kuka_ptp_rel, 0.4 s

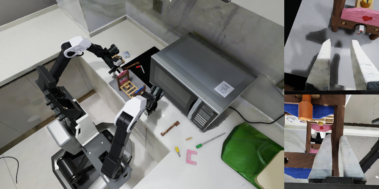R joints 15 124 -75 23 49 114, 352 -99 108, 1 78 -62, -100 1 -1, 14. L joints -12 137 -82 10 -53 54, 417 124 64, 11 -80 -58, -99 -16 3, 28. Camera 37 -514 989, 35 39 -85, 74 -67 0

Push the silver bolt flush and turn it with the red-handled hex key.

R: GRIP(0.0)
L: PTP_REL {A1 -2.11, A2 1.76, A3 0.10, A4 -16.07, A5 22.84, A6 -25.75}
L: GRIP(27.8)
